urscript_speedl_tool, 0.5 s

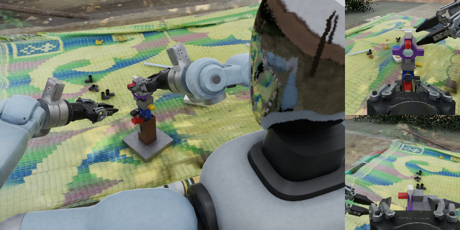R -99 576 801, -60 50 62, 72 0 70, 74. L -181 638 756, 57 49 66, 74 3 -67, 22. Camera 883, 0 66 75, 100 0 0

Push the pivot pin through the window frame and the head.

speedl(in_tool([0.000, 0.001, 0.029, 0.00, 0.00, 0.00]), a=5) # right
rq_move(75) # right
speedl(in_tool([0.000, 0.000, 0.000, 0.00, 0.00, 0.00]), a=5) # left
rq_move(201) # left
